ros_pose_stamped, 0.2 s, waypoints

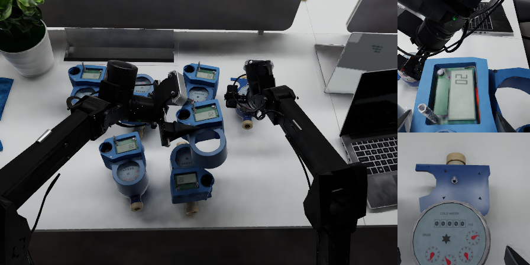R 565 -168 97, 61 -1 -79, -2 -100 0, 87. L 412 2 228, 18 -90 -39, -98 -20 1, 69. Camera -1 0 871, 50 -2 -87, 3 -100 4
right_pose: {position: {x: 0.5653, y: -0.1680, z: 0.0971}, orientation: {x: 0.947, y: -0.010, z: 0.321, w: 0.002}}
right_gripper: {position: 0.0872}
left_pose: {position: {x: 0.4121, y: 0.0016, z: 0.2277}, orientation: {x: 0.650, y: -0.524, z: 0.424, w: 0.351}}
left_gripper: {position: 0.0690}

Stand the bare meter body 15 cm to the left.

right_pose: {position: {x: 0.5532, y: -0.1669, z: 0.1191}, orientation: {x: 0.947, y: -0.011, z: 0.322, w: 0.001}}
right_gripper: {position: 0.0878}
left_pose: {position: {x: 0.4123, y: 0.0016, z: 0.2279}, orientation: {x: 0.650, y: -0.524, z: 0.424, w: 0.352}}
left_gripper: {position: 0.0479}
